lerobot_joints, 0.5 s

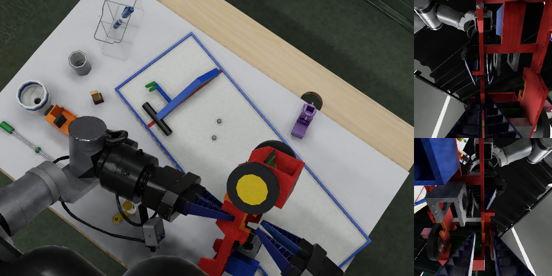R joints -13 -34 32 -71 -143 71 18, 269 -25 228, 6 100 3, -60 1 80, 29. L joints -3 21 -13 -69 128 81 -20, 255 32 216, 16 -98 12, 60 0 -80, 5. Camera 146 -2 1197, 19 14 -97, 59 -81 0
{"right_j1.pos": -13.3, "right_j2.pos": -33.6, "right_j3.pos": 32.2, "right_j4.pos": -70.5, "right_j5.pos": -142.6, "right_j6.pos": 70.9, "right_j7.pos": 17.6, "right_grip.pos": 28, "left_j1.pos": -2.5, "left_j2.pos": 21.0, "left_j3.pos": -13.0, "left_j4.pos": -69.4, "left_j5.pos": 128.0, "left_j6.pos": 80.7, "left_j7.pos": -20.0, "left_grip.pos": 5}

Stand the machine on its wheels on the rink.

{"right_j1.pos": -13.8, "right_j2.pos": -31.3, "right_j3.pos": 33.4, "right_j4.pos": -71.6, "right_j5.pos": -141.2, "right_j6.pos": 67.8, "right_j7.pos": 18.1, "right_grip.pos": 29, "left_j1.pos": -2.5, "left_j2.pos": 21.0, "left_j3.pos": -13.0, "left_j4.pos": -69.5, "left_j5.pos": 128.0, "left_j6.pos": 80.7, "left_j7.pos": -20.0, "left_grip.pos": 0}
